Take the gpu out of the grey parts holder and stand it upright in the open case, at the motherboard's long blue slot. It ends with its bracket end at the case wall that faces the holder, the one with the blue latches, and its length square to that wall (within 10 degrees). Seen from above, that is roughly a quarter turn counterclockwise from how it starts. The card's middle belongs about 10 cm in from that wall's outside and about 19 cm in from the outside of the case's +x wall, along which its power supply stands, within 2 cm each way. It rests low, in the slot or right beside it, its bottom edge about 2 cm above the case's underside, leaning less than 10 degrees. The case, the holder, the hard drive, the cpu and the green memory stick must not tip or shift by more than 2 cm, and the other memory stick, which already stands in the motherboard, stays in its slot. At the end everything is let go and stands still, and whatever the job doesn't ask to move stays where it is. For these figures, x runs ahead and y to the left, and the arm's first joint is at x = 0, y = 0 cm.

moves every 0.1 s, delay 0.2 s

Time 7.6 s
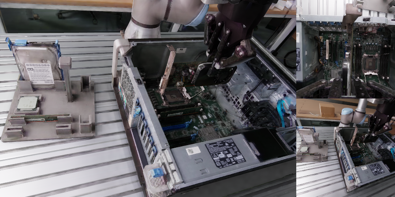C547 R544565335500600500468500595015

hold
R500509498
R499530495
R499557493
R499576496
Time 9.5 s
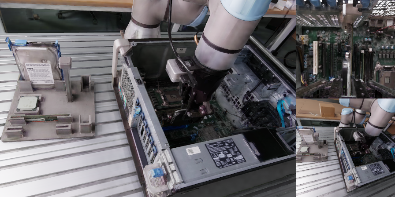C547 R542602334499600501469499595015

R497504499
R497504499
R497504499501499500490
R498503500
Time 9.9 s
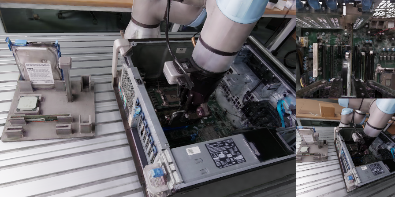C547 R541604333499600501469499595015

R500502499
R501501498
R500501499500501500490
R500500500
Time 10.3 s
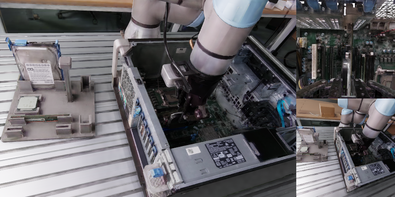C547 R540605333500600502468498595015

R499500502
R499500502
R500500501
R500501500
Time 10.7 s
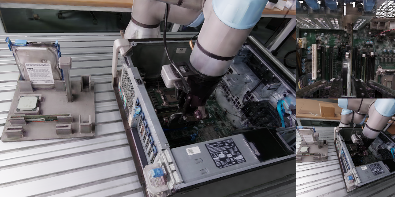C547 R540605333500600502469498595015

hold
R501501499
R501501498500499500490
R501501498
R500500499
R500499501
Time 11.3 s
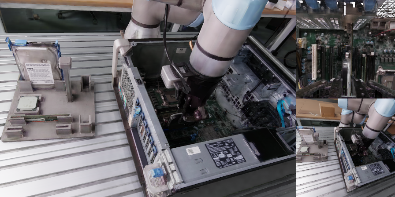C547 R540605333500600502468498595015

hold
R500500502
R499501502
R499501502
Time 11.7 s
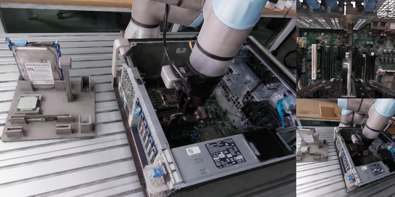C547 R540605333500600502468498595015

R499500501
R500500500
R501501499
hold
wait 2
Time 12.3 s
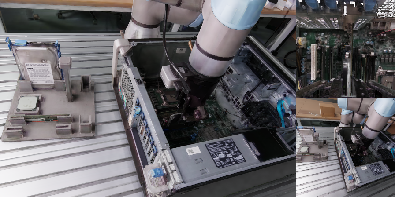C547 R540606333500600502468498595015

hold
R500500500
R500501500
hold
R500502501
R500503501
R500503501
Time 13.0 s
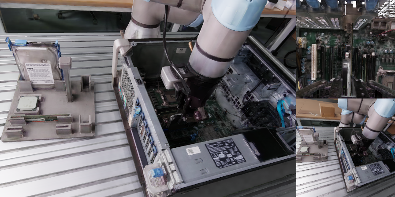C547 R540606333500600502468498595015

R500502501
R500502501
R500502501
R500502502
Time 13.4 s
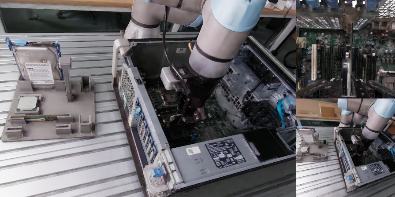C547 R540606333500600501468499595015

R500501502
R500501502
R500501502
R500501502
R500501502
R500501502501501500540
R500501502501501500540
R500499502501500500540
R500496501500500500540
R500483500500500500540
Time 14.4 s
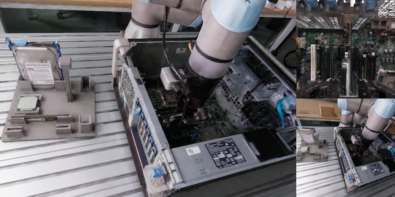C547 R540606333500600502469498595039

R500472500500500500538
R500456500500500500525
R500449500500500500512
R499442500
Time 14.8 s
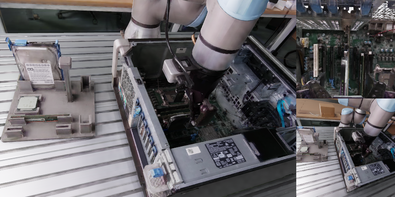C547 R540598333500600502468498595089

R499442500
R499445501
R500449500
R500470500
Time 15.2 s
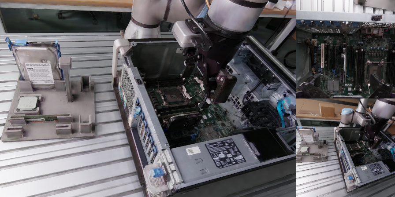C547 R540577333499600502468498595089

R500487500
hold
hold
hold
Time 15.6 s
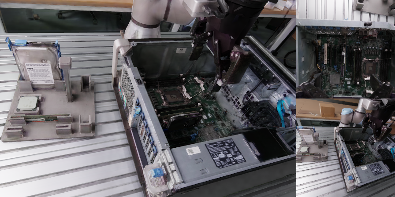C547 R540569333499600502468498595089

hold
hold
hold
hold
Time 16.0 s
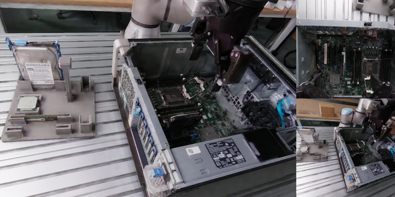C547 R540569333500600502468498595089

hold
hold
hold
hold
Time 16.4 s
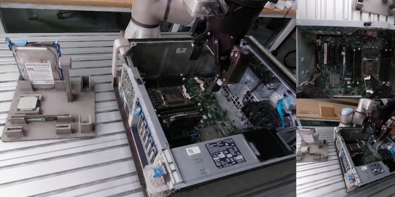C547 R540569333500600502468498595089

hold
hold
hold
hold
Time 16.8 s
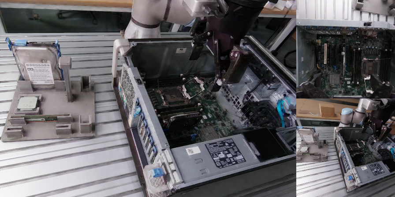C547 R540569333500600502468498595089

done
